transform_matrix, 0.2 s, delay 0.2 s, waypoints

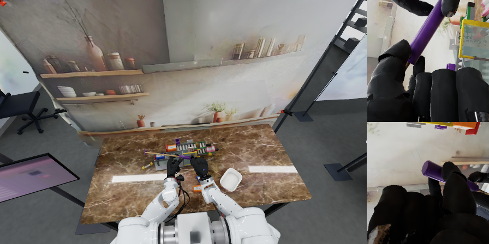R 426 -39 295, 62 74 -26, -64 28 -71, 18, tips 13 -129 205, 18 -156 188, -24 -127 100, -12 -129 91, 9 -120 82. L 427 33 322, 60 -65 47, 77 30 -56, 18, tips -19 129 201, -11 149 190, -28 125 101, -16 122 93, 2 118 86. Camera -85 28 1237, 66 -3 -75, -7 -100 -2
right matrix: 0.456 -0.641 0.618 0.426 -0.609 0.281 0.741 -0.039 -0.649 -0.714 -0.262 0.295; gripper: 0.018; thumb: 0.013 -0.129 0.205; index: 0.018 -0.156 0.188; middle: -0.024 -0.127 0.100; ring: -0.012 -0.129 0.091; little: 0.009 -0.120 0.082
left matrix: -0.226 0.768 0.600 0.427 -0.696 0.304 -0.651 0.033 -0.682 -0.564 0.465 0.322; gripper: 0.018; thumb: -0.019 0.129 0.201; index: -0.011 0.149 0.190; middle: -0.028 0.125 0.101; ring: -0.016 0.122 0.093; little: 0.002 0.118 0.086

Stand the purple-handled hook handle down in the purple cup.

right matrix: 0.449 -0.647 0.617 0.426 -0.615 0.277 0.738 -0.038 -0.648 -0.710 -0.274 0.296; gripper: 0.040; thumb: 0.012 -0.129 0.205; index: 0.018 -0.157 0.188
left matrix: -0.228 0.766 0.601 0.428 -0.695 0.304 -0.651 0.032 -0.682 -0.567 0.463 0.322; gripper: 0.000
